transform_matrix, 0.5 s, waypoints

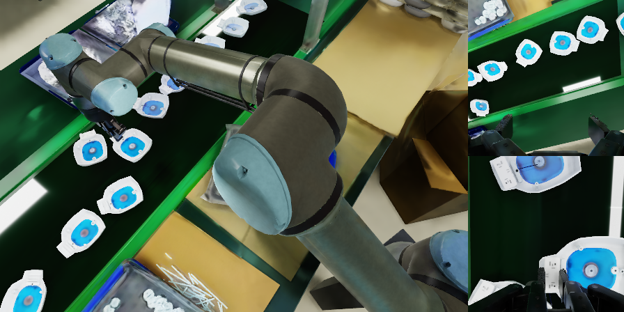R 719 29 51, 0 -1 -100, -93 -36 0, 18. L 377 448 422, 46 1 -89, 1 100 2, 88. Camera 153 2 776, 39 -26 -88, -55 -83 0
right matrix: 0.361 -0.933 0.000 0.719 -0.933 -0.361 -0.005 0.029 0.005 0.002 -1.000 0.051; gripper: 0.018
left matrix: -0.887 0.006 0.462 0.377 0.014 1.000 0.015 0.448 -0.462 0.020 -0.887 0.422; gripper: 0.088

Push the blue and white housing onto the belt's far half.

right matrix: 0.360 -0.933 0.000 0.771 -0.933 -0.360 -0.005 0.028 0.005 0.002 -1.000 0.025; gripper: 0.000
